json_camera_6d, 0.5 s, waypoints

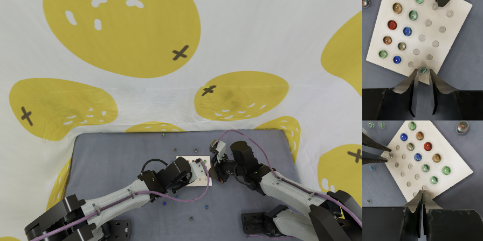R 113 218 808, -76 10 64, 54 -45 71, 1. L 5 237 795, 52 11 85, 41 84 -37, 18. Camera 851, 1 -41 -91
{"right": {"position": [0.113, 0.218, 0.808], "rotation": [-0.363, -0.885, -0.292, 0.539, -0.455, 0.709], "gripper": 0.001}, "left": {"position": [0.005, 0.237, 0.795], "rotation": [0.749, -0.538, -0.388, 0.411, 0.835, -0.365], "gripper": 0.018}}

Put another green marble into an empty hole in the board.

{"right": {"position": [0.117, 0.223, 0.810], "rotation": [-0.378, -0.885, -0.273, 0.548, -0.452, 0.704], "gripper": 0.002}, "left": {"position": [-0.013, 0.180, 0.772], "rotation": [0.616, -0.619, -0.487, 0.543, 0.781, -0.307], "gripper": 0.030}}
